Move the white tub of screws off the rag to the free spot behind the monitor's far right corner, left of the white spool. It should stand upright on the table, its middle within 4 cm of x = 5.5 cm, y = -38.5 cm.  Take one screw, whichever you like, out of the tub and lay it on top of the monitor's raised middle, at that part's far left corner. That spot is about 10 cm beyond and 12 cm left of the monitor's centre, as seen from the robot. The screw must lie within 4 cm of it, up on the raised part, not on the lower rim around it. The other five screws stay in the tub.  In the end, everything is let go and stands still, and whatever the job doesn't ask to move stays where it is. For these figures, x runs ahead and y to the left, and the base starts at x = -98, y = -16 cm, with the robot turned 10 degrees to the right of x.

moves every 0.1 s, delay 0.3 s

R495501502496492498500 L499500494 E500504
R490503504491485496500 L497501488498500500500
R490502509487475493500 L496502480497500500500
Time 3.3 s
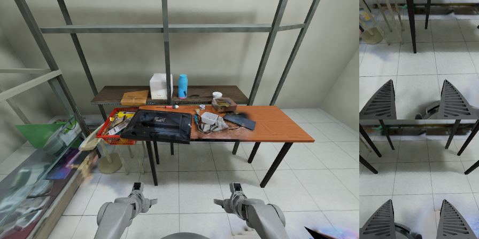C536 R563713346497587549600504500119e553608230 L450714347500587549600501499119e437607229 E500536

R491500513485469491500 L496502476496500500500
R501497514487471489500 L496503474496500500500
R508493516490474489500 L496503475496500500500
R506491514492476491500 L496503474496500499500
R508489514493478491500 L496503474497500499500
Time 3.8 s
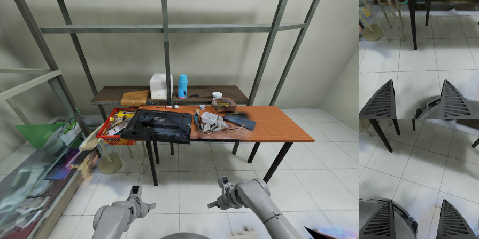C536 R553715346489596527593500537119e565608245 L448714340499589546600502499119e436607226 E500536

R508488513494479491500 L496503474497500500500
R507487513494479492500 L497504473496500500500
R506484512495479492500 L496503474496500500500
R506481513496478492500 L496503474496500500500
R506479510496476491500 L496503474496500499500
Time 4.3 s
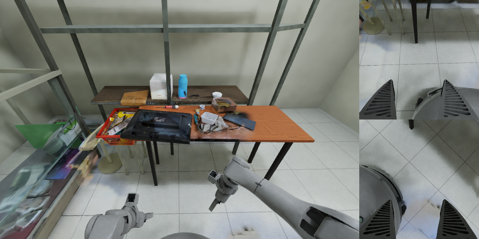C536 R551714347495600507568498573119e577602267 L446715329499591541600501499119e435605219 E500536

R507477509497476490500 L496503474496500499500
R507473507497475490500 L496503474496500500500
R507470504497474490500 L497503474496500500500
R510465503498474490500 L496502474497499500500
R512462501499474489500 L496502474497499499500
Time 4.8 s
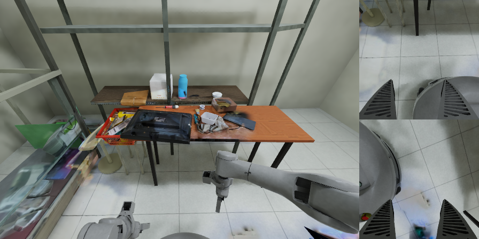C536 R553707345511599497532499595119e583592282 L443716318499593536600501499119e434603214 E500536

R516458498499474489500 L497503474496500499500
R517454496499475489500 L497503474496500500500
R521449494500477490500e524448527 L496502475496500500500
R523445493500478491500e523440526 L496503474496500500500
R526438498501481494500 L496503474496500500500
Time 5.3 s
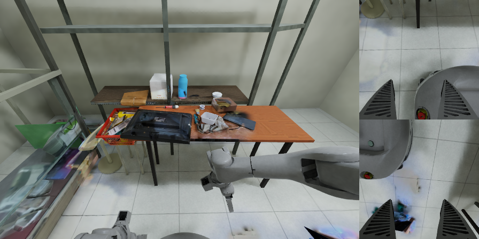C536 R559692340531595501486504599119e593578292 L441717306499595531600501499119e433601208 E500536

R526437497500483496500 L497502474496500499500
R527441494498487500500 L497502474496500499500
R525444495497490504500e543436479 L496502474497500500500
R523452497496494509500e545442464 L497502474497500500500
R516455505497495513500 L496502475496500500500
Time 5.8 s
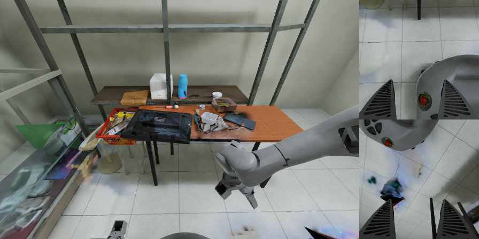C536 R572667332540591510453511588119e607552297 L439719295499597525600501499119e431599203 E500536

R513464506497497514500 L496502476496500499500
R511471503496498514500e527482447 L496502475496500499500
R509476504496499515500e519489452 L496502474497500500500
R506475511498500516500 L497502475497500500500
R505481510499500513500 L498502480497500500500
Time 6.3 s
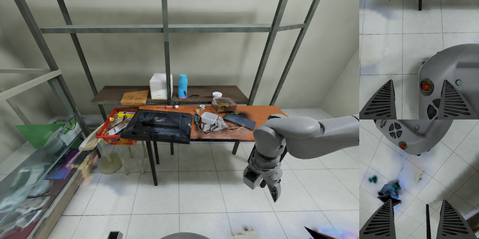C536 R582648328524597504442511581119e626533278 L437720283499598519600501499119e430596198 E500536

R504488504498500510500 L498501486
R502495501498500505500e501496493 L500500492
R502497502e500493500 L500500496
R500497504
R499498502
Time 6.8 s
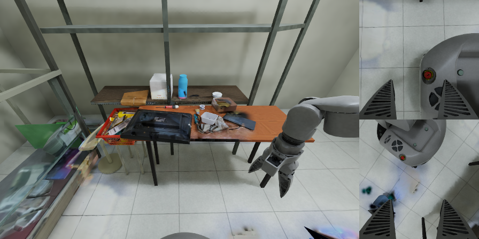C536 R584640329503600499440503580119e632532262 L435721274498599515600502499119e429593194 E500536

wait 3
B505499501
B510499503
B514498505
B518497506
B520496506
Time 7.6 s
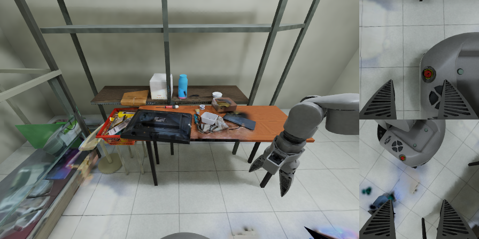C536 R585639330502600499440502580119e632531263 L435721273498599515600502499119e429593194 E500536

B521496506
B522495506
B522495506
B522495506
B522495506
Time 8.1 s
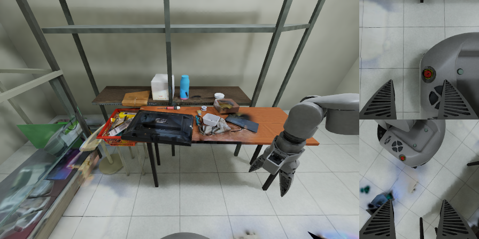C536 R585639330502600499440502580119e632531262 L435721273499599515600502499119e429593194 E500536

B522495506
B522495506
B522495506
B522495506
B522495506
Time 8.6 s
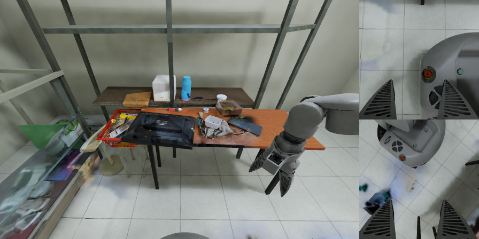C536 R585639330502600499440502580119e632531262 L435721273499599515600502499119e429593194 E500536

B522495506
B521495505
B521495506
B521495506
B521495506
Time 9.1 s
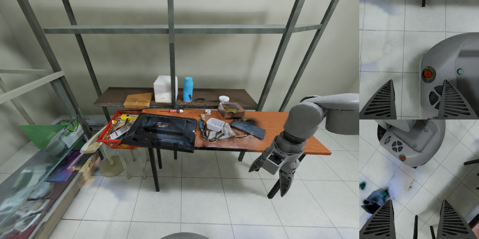C536 R585639330502600499440502580119e632531262 L435721273499599515600502499119e429593194 E500536

B522495506
B522495506
B522495506
B522495506
B522495506
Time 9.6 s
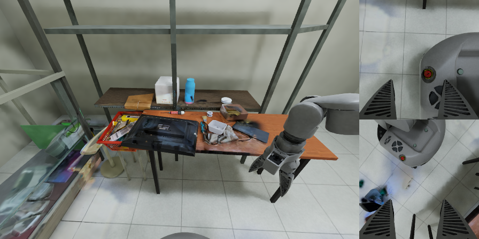C536 R585639330502600499440502580119e632531262 L435721273499599515600502499119e429593194 E500536

B522495506
B521495506
B521495506
B521495506
B521495506
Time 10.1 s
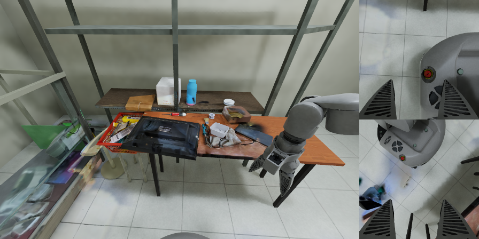C536 R585639330502600499440502580119e632531262 L435721273499599515600502499119e429593194 E500536

B522494506
B522494506
B522494506
B522495506
B522495506
